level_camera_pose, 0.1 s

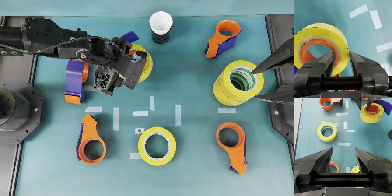R 199 355 128, -71 70 0, 1 1 100, 44. L -86 571 236, 32 95 5, -37 17 -91, 25. Camera 679, -4 96 28, 100 4 0
R550589282429570500501501600044 L478643309532595505463517409025

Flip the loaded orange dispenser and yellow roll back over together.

R548589283425566502499496600050 L482638303549587506462528412000
